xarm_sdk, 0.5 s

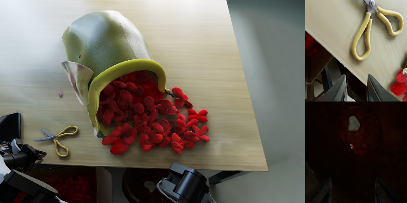R 124 -41 -163, 15 21 -97, 82 -57 1, 52. L 228 515 100, 35 -25 -90, 75 -51 43, 27. Camera 61 53 916, 48 1 -88, 3 -100 1
right.set_servo_cartesian([123.6, -41.0, -163.4, 179.6, -14.8, 55.1])
right.set_gripper_position(450)
left.set_servo_cartesian([228.4, 515.2, 100.5, 154.5, 0.7, 55.3])
left.set_gripper_position(230)

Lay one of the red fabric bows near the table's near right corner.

right.set_servo_cartesian([122.4, -43.3, -119.1, 179.6, -14.3, 55.1])
left.set_servo_cartesian([228.3, 515.4, 100.8, 154.6, 0.6, 55.3])
left.set_gripper_position(231)
